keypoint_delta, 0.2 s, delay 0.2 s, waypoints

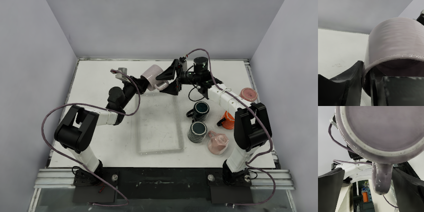R 3 684 527, -97 18 18, 17 98 -5, 72. L -63 742 596, 55 -14 82, 62 -58 -52, 8. Camera 962, -1 86 51, 100 1 0

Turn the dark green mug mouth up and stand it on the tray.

R514503495499503505504511496 L494495495493493503504483495
